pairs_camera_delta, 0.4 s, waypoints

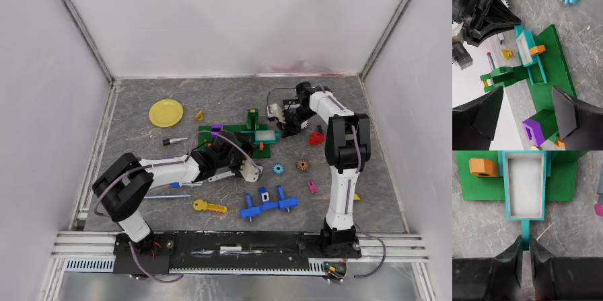R 223 -64 1087, -55 42 72, -3 -88 48, 10. L 70 -12 978, 73 -13 66, -27 84 47, 70. Camera 962, -3 -48 -88

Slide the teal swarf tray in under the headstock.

R: position x=-18 y=+0 z=-1 rotation rx=-0.5 ry=+0.0 rz=+0.8 grip=-10 | L: position x=+0 y=-1 z=+0 rotation rx=+0.0 ry=+0.0 rz=-0.1 grip=-1
